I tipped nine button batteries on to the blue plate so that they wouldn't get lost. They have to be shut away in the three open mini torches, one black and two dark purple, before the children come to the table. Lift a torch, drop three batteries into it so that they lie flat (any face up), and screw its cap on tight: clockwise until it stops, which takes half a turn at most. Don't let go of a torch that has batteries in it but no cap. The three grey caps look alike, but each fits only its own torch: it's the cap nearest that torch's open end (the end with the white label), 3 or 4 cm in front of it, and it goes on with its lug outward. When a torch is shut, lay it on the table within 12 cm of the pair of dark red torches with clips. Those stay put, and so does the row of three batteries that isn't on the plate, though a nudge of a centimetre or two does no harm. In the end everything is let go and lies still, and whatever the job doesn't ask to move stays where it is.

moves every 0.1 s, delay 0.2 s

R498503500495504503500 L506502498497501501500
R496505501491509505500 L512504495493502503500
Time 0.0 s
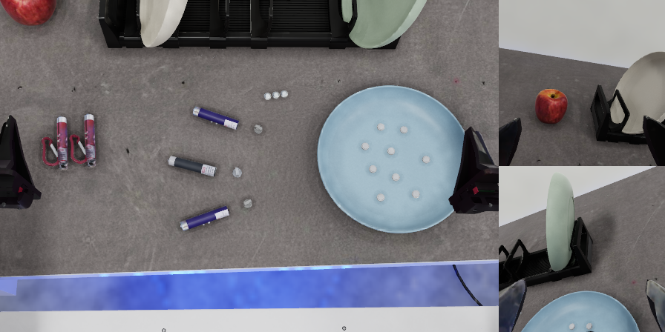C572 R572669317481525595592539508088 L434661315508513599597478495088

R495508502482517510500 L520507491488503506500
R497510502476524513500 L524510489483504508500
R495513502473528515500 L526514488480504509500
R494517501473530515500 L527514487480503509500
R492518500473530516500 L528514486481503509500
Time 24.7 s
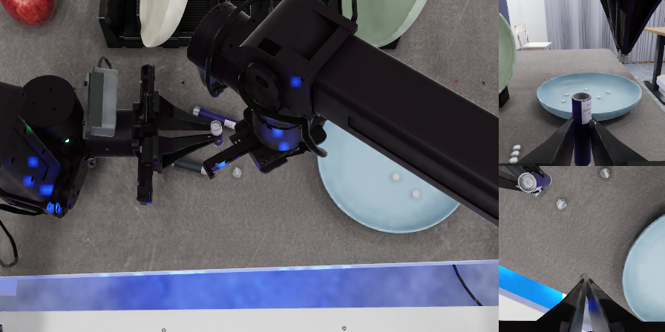C572 R516676315502600500574499567003 L502687322600500504504501400012

R520501517501437502498 L559502500498497500490
R512500513500450503498 L545502501498497501490
R507499509500464503498 L533502502498497501490
R496498505500481506498 L518502501
R487498501499491508498 L509502499
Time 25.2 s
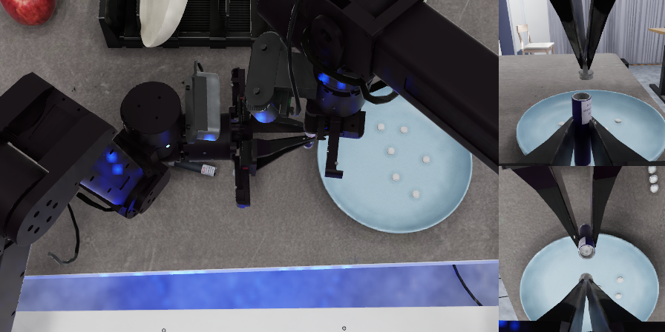C572 R530677323506600501502499600003 L526687323600501507507500400012

R482498499499497509498 L504500499
R485498498499498507498 L503498499
R492498498499499504498 L501498501
R493498498499500504498 L501498501
R495499499
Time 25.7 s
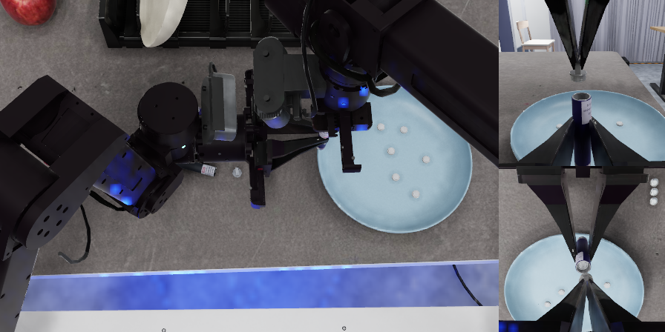C572 R528677323502600501495499600003 L528688323600501507507499400012

R497499499
hold
hold
hold
hold
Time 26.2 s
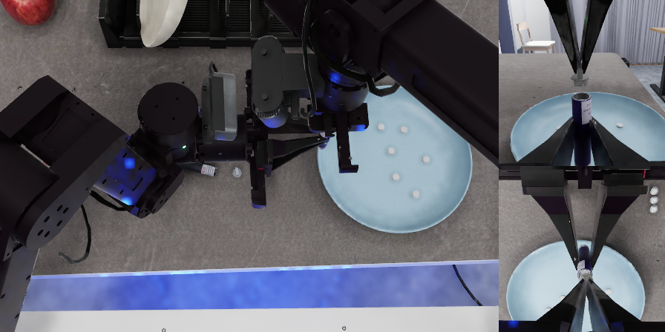C572 R527677323499600500495500600003 L528688323600501507507499400012

hold
R502503500
R504506500
R504505500
R501504501
R500505500
R500506500
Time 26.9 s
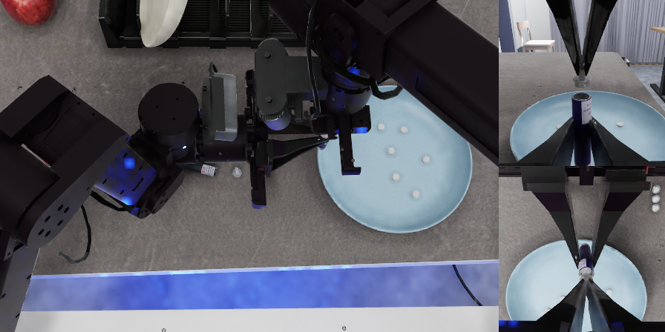C572 R528678323499600500495500600003 L528688323600501507507500400012

R500506500
R500505500
R500506500
R500504500500523500498
R500503500499546500498
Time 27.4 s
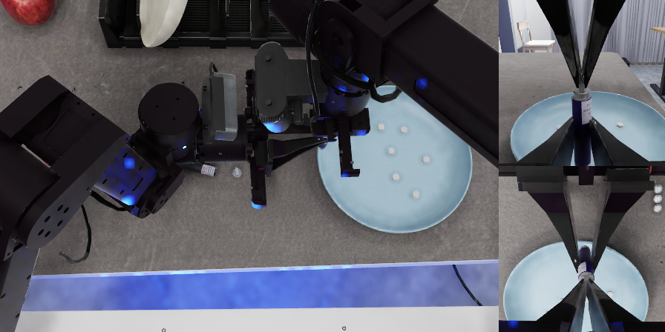C572 R528680323499600500495500600003 L528688323600501507507499400012

R500502500499560500498 L500498500
R500502500499564500498 L500498500
R500502500499566501498 L500498500
R500502500499566501498
R500502501499566501498
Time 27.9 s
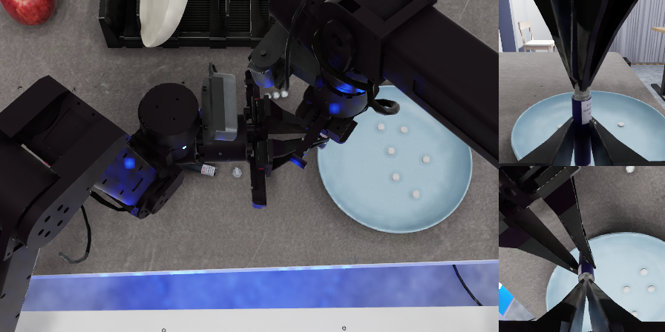C572 R528680322499600501570500571003 L528688323600501507507499400012

R501502501499566500498
R501502501499566500498
R501502501499566500498
R501502501499566500498
R502502502499567500498
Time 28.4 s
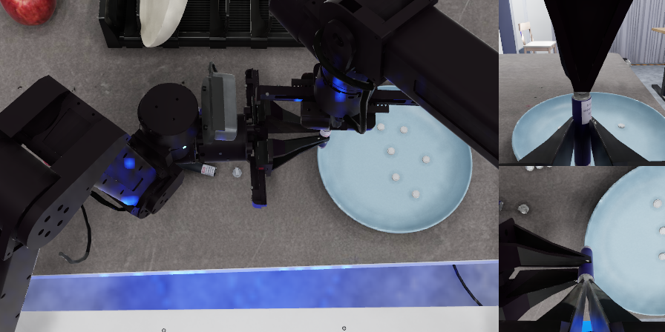C572 R527680322499600500598502479003 L528688323600501507507500400012

R502502502499567500498
R502502503500568499498
R502502503500568499498
R502502503500569499498 L500500502
R503501503500569499498 L500500502
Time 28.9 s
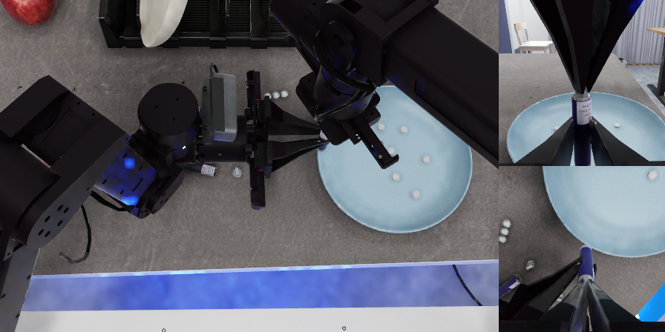C572 R527680322498600500526500403003 L528688322600501506506499400012

R503501502500568499498
R503501502500545499498
R503502501500522499498
R504502501500508498498
R503502501500504498498
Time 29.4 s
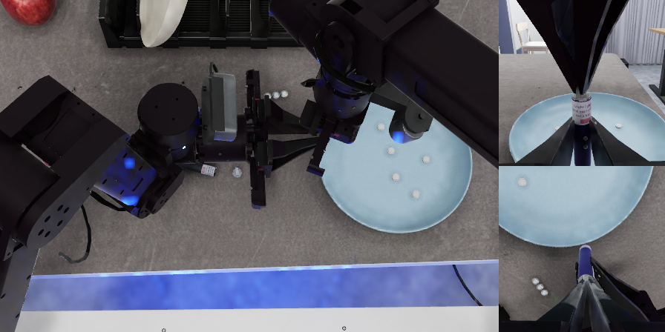C572 R527680322498600500462500408003 L528688322600501506506499400012

R503502501500503498498
R503501501500503498498
R503501501
R503501500
R502501500
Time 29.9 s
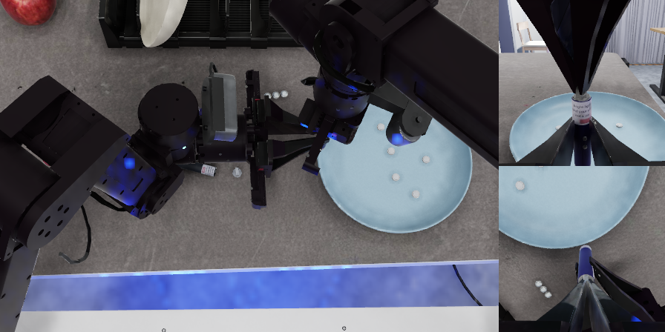C572 R527681323499600500459500409003 L528688322600501507507499400012

R502501500
R502500500
hold
hold
R501500500500500500516
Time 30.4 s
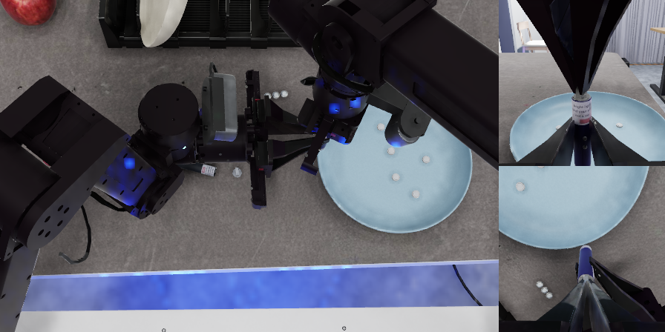C572 R527681323499600501459500409003 L528688322600501507507499400012

R501500500500500500516
R501500499500499500511
L500502496
L500502496
L500502497
L500502497
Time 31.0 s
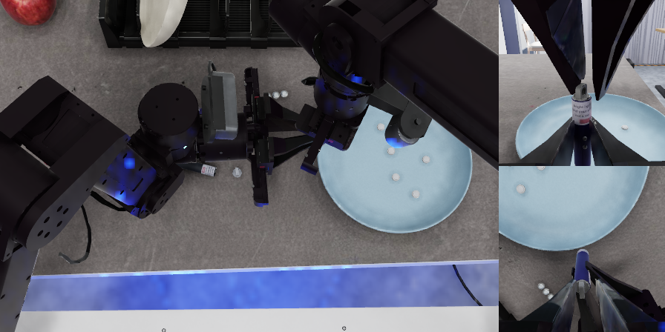C572 R527681323500600501458501409017 L528687323600501509509500400012

R499492500 L500502499
R500484500
R517485509500498500500 L485501499
R536491517499496500500 L470501498500500502490
R547516522499487500500 L454499497500500513490
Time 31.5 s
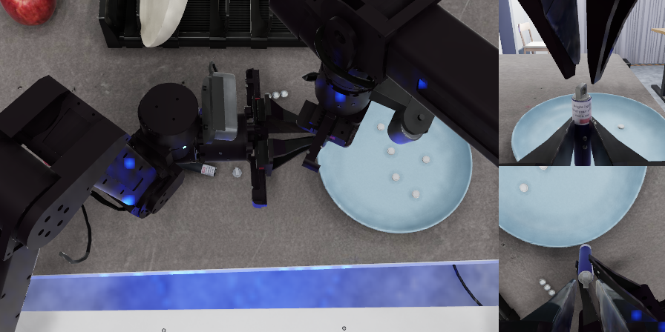C572 R529677323500600501459501409017 L527688322600501507507499400012

R545537521499477500500 L446499495499500524490
R529557516500470501500 L440506493497499537490
R515564513501467501500 L438516490494499545490
R504553509502473502500 L435522487493499550490
R500538510503480502500 L432526484492499551490
